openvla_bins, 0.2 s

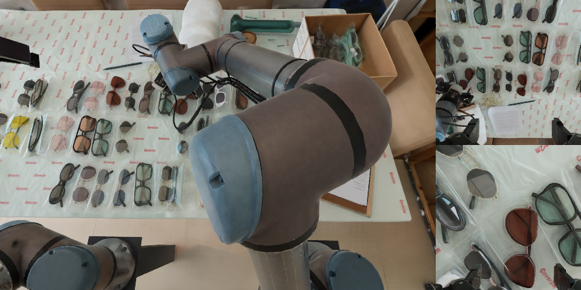R -111 -199 826, 12 25 96, -81 -53 24, 88. L -373 -153 409, 5 -13 99, -100 -3 5, 88. Camera 754, -2 -40 -92

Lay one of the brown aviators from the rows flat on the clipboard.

128 128 128 128 128 128 255 128 128 128 128 128 128 255
